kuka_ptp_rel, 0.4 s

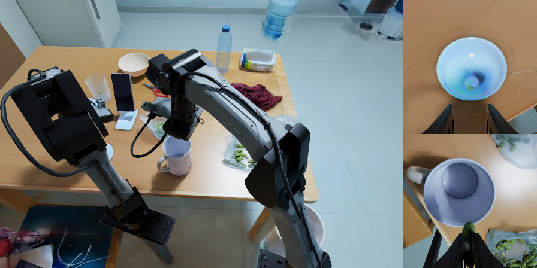R joints 62 127 134 -90 2 -22, 217 160 189, 9 10 -99, 99 -11 8, 9. L joints 57 97 70 -63 0 83, 163 476 90, 0 0 -100, -45 -89 0, 31. Camera -124 -6 698, 57 19 -80, 32 -95 0

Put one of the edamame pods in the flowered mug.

R: PTP_REL {A1 0.02, A2 0.02, A3 -0.01, A4 0.00, A5 -0.08, A6 -0.08}
R: GRIP(7.8)
L: GRIP(31.9)
